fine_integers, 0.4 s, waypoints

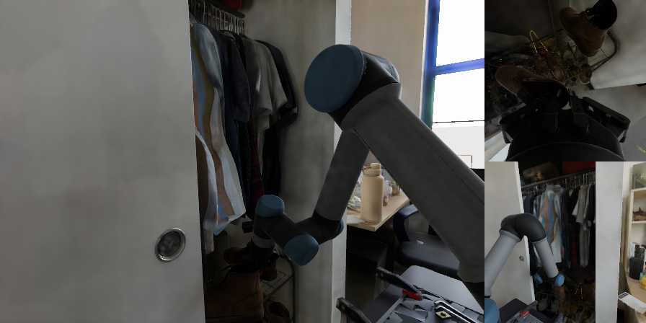R 598 96 -62, 39 -15 -91, -35 -94 1, 14. Camera 23 579 395, 79 -60 -11, -60 -80 -3
59817,9579,-6229,29450,-5295,6436,1418

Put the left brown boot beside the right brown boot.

64015,4095,-6286,27051,-10952,5940,17
